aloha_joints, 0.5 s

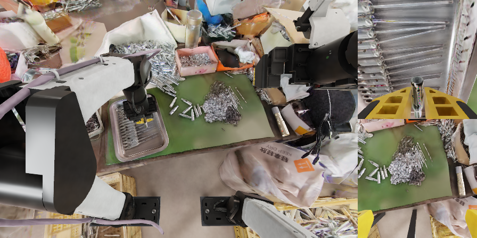R joints -14 76 97 -83 -5 -11, 272 -221 306, 48 -3 -88, -2 -100 2, 94. L joints -8 102 70 -62 0 -23, 294 130 57, -7 1 -100, 27 -96 -3, 11. Camera 56 7 550, 44 0 -90, 0 -100 0
[-0.134, 1.773, 1.215, -1.083, 0.007, -0.407, 0.12, -0.240, 1.326, 1.694, -1.450, -0.079, -0.192, 1.00]

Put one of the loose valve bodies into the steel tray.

[-0.042, 1.761, 1.072, -0.902, 0.004, -0.343, 0.08, -0.240, 1.326, 1.694, -1.450, -0.079, -0.192, 1.00]
